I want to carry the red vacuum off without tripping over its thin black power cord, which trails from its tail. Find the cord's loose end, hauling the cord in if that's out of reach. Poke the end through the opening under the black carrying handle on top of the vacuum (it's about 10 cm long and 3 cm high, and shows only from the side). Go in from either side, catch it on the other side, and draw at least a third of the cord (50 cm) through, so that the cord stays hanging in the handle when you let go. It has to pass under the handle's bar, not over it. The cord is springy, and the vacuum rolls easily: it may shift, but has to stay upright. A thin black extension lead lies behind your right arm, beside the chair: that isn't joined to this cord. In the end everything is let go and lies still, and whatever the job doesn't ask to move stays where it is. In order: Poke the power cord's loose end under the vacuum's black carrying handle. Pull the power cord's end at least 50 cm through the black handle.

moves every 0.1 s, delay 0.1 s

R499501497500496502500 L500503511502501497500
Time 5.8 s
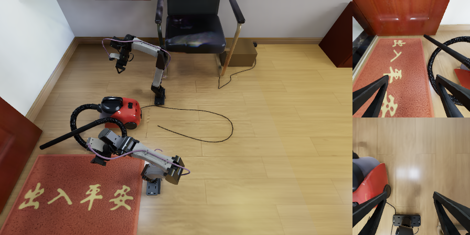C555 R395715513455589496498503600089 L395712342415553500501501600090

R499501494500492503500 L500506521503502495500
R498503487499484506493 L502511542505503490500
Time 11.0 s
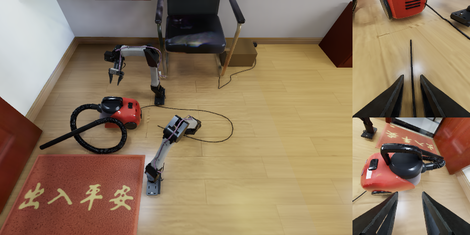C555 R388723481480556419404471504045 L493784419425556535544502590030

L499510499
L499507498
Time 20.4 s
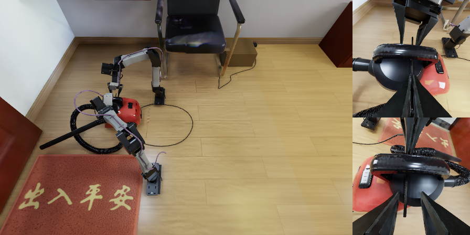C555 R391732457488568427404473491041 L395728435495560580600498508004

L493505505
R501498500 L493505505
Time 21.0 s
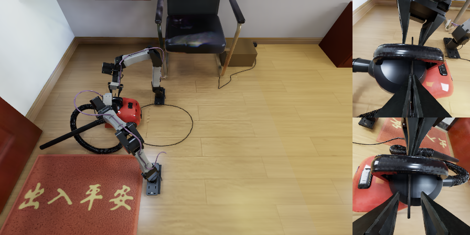C555 R391732457486567428405471492041 L394729436494560580600499509004

hold
hold
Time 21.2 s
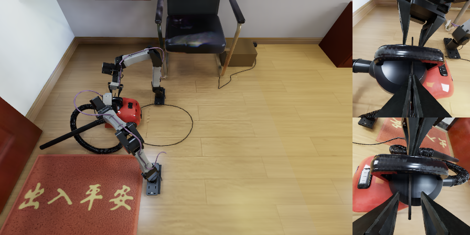C555 R391732457485568428405471492041 L393729436494560580600499509004

hold
hold
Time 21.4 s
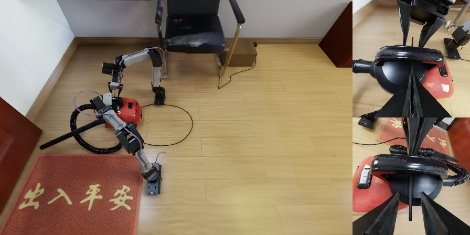C555 R391732457485568428405471492041 L393729436494560580600499509004

hold
R500500500500500499460
R500500500500500499460
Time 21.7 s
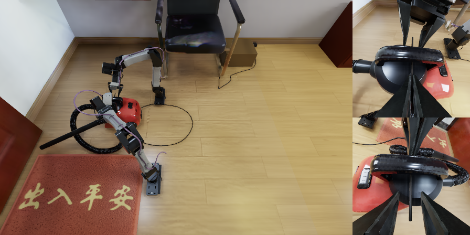C555 R391732457485568428405471492010 L393729436494560580600499509004

R500500500500500499482
hold
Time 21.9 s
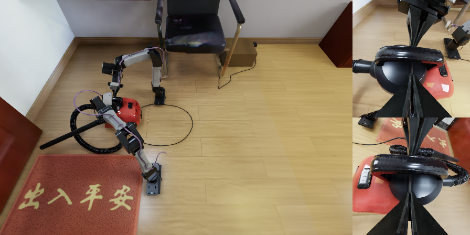C555 R391732457485568428405471492003 L393729436494560580600499509004

hold
hold
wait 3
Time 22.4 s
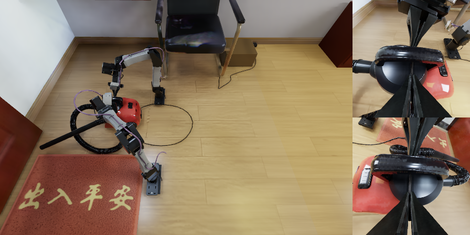C555 R391732457486568428405471492003 L393729436494560580600499509004

hold
hold
